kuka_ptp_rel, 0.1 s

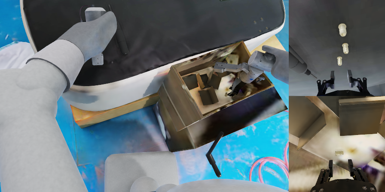R joints 82 42 -127 -59 42 37 47, 443 -415 733, -8 -13 -99, 86 -51 0, 33. L joints -78 24 102 -45 63 -24 -31, 706 255 860, 66 11 -74, -12 99 3, 28. Camera 154 193 1486, 33 -19 -92, -8 -98 17

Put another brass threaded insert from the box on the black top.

R: PTP_REL {A1 -1.56, A2 -0.93, A3 0.22, A4 1.88, A5 0.34, A6 -0.96, A7 -0.41}
R: GRIP(33.7)
L: GRIP(27.7)
